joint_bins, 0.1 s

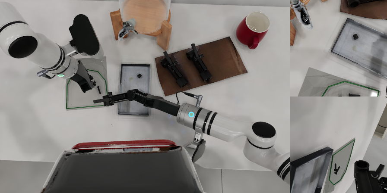R joints 3 104 -131 -74 135 31 -236, 316 8 123, 44 84 -31, -27 46 85, 30. L joints -55 -83 139 81 -76 -64 15, 362 139 109, 9 -18 -98, -92 -39 -1, 14. Camera 105 -15 796, 29 0 -96, -1 -100 0

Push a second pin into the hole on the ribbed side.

122 132 131 129 128 132 120 0 123 120 131 107 128 125 131 56
